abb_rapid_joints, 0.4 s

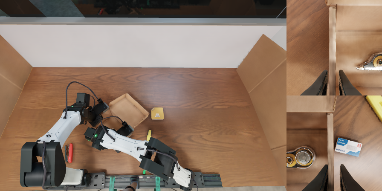R joints 68 123 98 -74 18 114, 192 70 82, 22 -26 -94, -71 -70 3, 16. L joints -2 94 56 -38 15 43, 322 209 76, 24 -25 -94, -71 -71 1, 16. Camera 27 -23 881, 48 -3 -87, -1 -100 2
T_ROB_R: MoveAbsJ [68.0,123.4,97.6,-73.9,17.6,113.5], vmax, fine, tool0;
T_ROB_R: g_MoveTo 16.0;
T_ROB_L: MoveAbsJ [-2.3,93.6,55.6,-38.3,15.3,43.0], vmax, fine, tool0;
T_ROB_L: g_MoveTo 16.2;

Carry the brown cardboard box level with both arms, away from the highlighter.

T_ROB_R: MoveAbsJ [67.7,122.8,98.8,-74.6,17.6,113.1], vmax, fine, tool0;
T_ROB_R: g_MoveTo 0.0;
T_ROB_L: MoveAbsJ [-1.8,93.4,57.8,-40.3,15.8,43.3], vmax, fine, tool0;
T_ROB_L: g_MoveTo 0.0;
